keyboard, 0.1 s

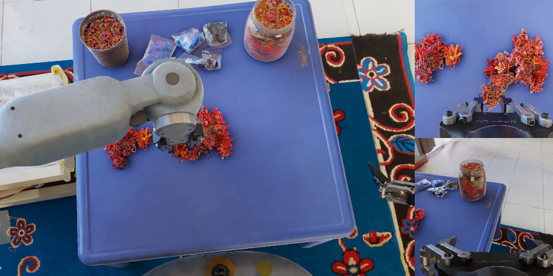R 338 804 222, -30 58 76, 93 1 36, 104. L -54 901 254, 0 100 -1, 99 0 16, 26. Camera 994, 0 96 30, 100 0 0

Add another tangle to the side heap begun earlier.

L> a4 s2 e1 x6
